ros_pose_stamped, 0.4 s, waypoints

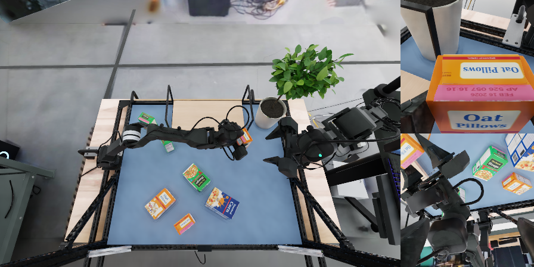R -46 -213 342, 12 61 -78, -96 26 5, 79. L 78 -181 146, 32 -80 -51, -92 -39 4, 68. Camera -252 15 920, 41 0 -91, 0 -100 0
right_pose: {position: {x: -0.0460, y: -0.2127, z: 0.3419}, orientation: {x: -0.567, y: 0.755, z: 0.219, w: 0.245}}
right_gripper: {position: 0.0795}
left_pose: {position: {x: 0.0783, y: -0.1811, z: 0.1458}, orientation: {x: 0.730, y: -0.472, z: 0.404, w: 0.285}}
left_gripper: {position: 0.0685}

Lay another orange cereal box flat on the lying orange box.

right_pose: {position: {x: -0.0460, y: -0.2127, z: 0.3419}, orientation: {x: -0.566, y: 0.755, z: 0.220, w: 0.245}}
right_gripper: {position: 0.0798}
left_pose: {position: {x: 0.0053, y: -0.0801, z: 0.2338}, orientation: {x: 0.796, y: -0.515, z: 0.187, w: 0.256}}
left_gripper: {position: 0.0649}
